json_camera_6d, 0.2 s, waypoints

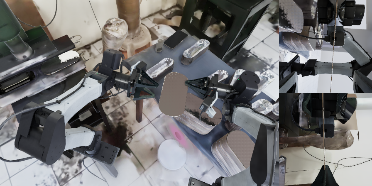R 183 -35 664, -96 -24 15, 0 -54 -84, 0. L 49 -11 656, 96 28 -4, 12 -54 -83, 66. Camera 790, 0 -53 -85
{"right": {"position": [0.183, -0.035, 0.664], "rotation": [-0.279, 0.809, -0.517, 0.004, -0.537, -0.844], "gripper": 0.000}, "left": {"position": [0.049, -0.011, 0.656], "rotation": [0.256, -0.794, 0.551, 0.125, -0.538, -0.834], "gripper": 0.066}}

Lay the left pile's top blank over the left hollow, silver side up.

{"right": {"position": [0.184, -0.035, 0.666], "rotation": [-0.276, 0.806, -0.524, 0.005, -0.544, -0.839], "gripper": 0.000}, "left": {"position": [0.059, -0.019, 0.652], "rotation": [0.248, -0.821, 0.514, 0.038, -0.522, -0.852], "gripper": 0.067}}
